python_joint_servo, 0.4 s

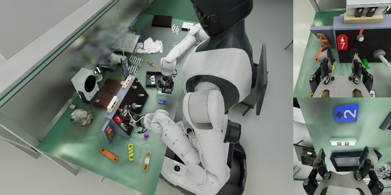R joints -26 -35 -3 -119 -44 -33 69, 258 -171 53, -2 7 -100, 96 26 0, 111. L joints 113 -62 -75 -132 76 33 -33, 365 250 165, 86 7 -50, 7 -100 -1, 53. Camera 48 628 995, 26 -56 -79, -91 -41 0
right.servo_j([-0.453, -0.610, -0.057, -2.084, -0.773, -0.567, 1.207])
right.gripper.move(0.111)
left.servo_j([1.973, -1.084, -1.304, -2.310, 1.332, 0.570, -0.579])
left.gripper.move(0.053)

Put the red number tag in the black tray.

left.servo_j([1.940, -1.093, -1.301, -2.278, 1.321, 0.558, -0.579])
